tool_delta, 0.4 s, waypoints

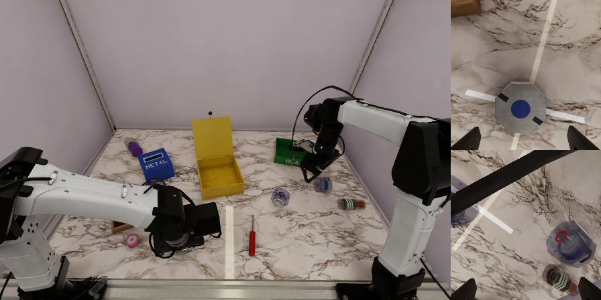R 319 518 498, 2 100 -6, 74 3 67, 94. L -114 589 292, -7 95 32, 97 -1 26, 78. Camera 643, 1 65 76, 100 -2 0

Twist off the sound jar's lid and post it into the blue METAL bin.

R497537491495506455501 L501499502501500500499
